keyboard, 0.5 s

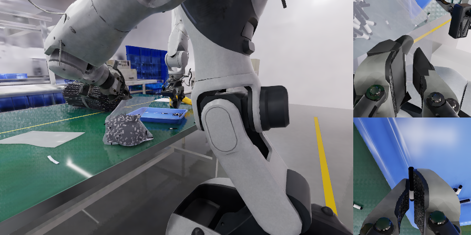R 1 196 935, 1 100 -1, -87 1 49, 3. L -185 91 655, 27 50 82, 17 -86 47, 0. Camera 273, 0 26 96, 100 0 0

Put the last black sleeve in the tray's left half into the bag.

R> a37 r83 s60 k9 e9 j2 x3
